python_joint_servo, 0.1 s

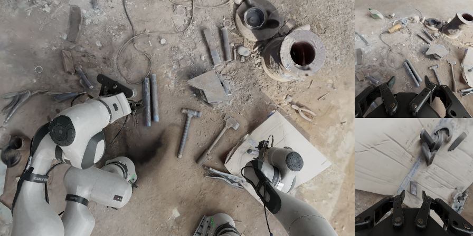R joints -18 10 20 -150 -8 159 82, 431 -279 63, 0 0 -100, -96 -28 0, 56. L joints 8 -63 5 -164 -3 129 11, 349 363 394, 48 -2 -88, 1 -100 3, 89. Camera 303 144 1172, 8 3 -100, 49 -87 1
right.servo_j([-0.318, 0.171, 0.348, -2.621, -0.134, 2.773, 1.429])
right.gripper.move(0.056)
left.servo_j([0.144, -1.097, 0.084, -2.865, -0.052, 2.244, 0.194])
left.gripper.move(0.089)

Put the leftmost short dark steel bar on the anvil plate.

right.servo_j([-0.256, 0.289, 0.263, -2.597, -0.257, 2.867, 1.542])
right.gripper.move(0.015)
